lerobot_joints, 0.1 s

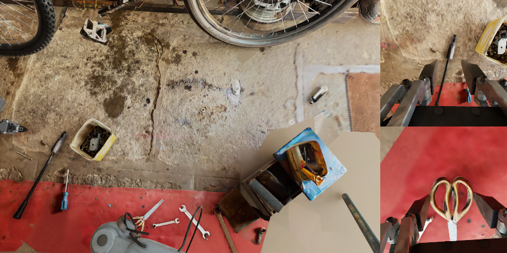R joints -42 71 -52 90 -59 -30 -74, 190 15 30, -1 0 -100, 71 70 0, 65. L joints -30 -32 100 -83 -120 41 -16, 494 366 224, 14 -6 -99, -11 -99 5, 36. Camera 322 -163 1028, 25 -1 -97, 4 -100 2
{"right_j1.pos": -42.1, "right_j2.pos": 71.1, "right_j3.pos": -52.2, "right_j4.pos": 90.0, "right_j5.pos": -58.6, "right_j6.pos": -29.7, "right_j7.pos": -73.5, "right_grip.pos": 64, "left_j1.pos": -30.2, "left_j2.pos": -32.0, "left_j3.pos": 100.0, "left_j4.pos": -83.5, "left_j5.pos": -119.9, "left_j6.pos": 40.7, "left_j7.pos": -15.6, "left_grip.pos": 35}

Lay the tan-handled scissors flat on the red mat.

{"right_j1.pos": -42.5, "right_j2.pos": 71.6, "right_j3.pos": -52.2, "right_j4.pos": 88.6, "right_j5.pos": -58.6, "right_j6.pos": -29.3, "right_j7.pos": -72.3, "right_grip.pos": 24, "left_j1.pos": -30.2, "left_j2.pos": -32.0, "left_j3.pos": 100.0, "left_j4.pos": -83.5, "left_j5.pos": -119.9, "left_j6.pos": 40.7, "left_j7.pos": -15.6, "left_grip.pos": 35}
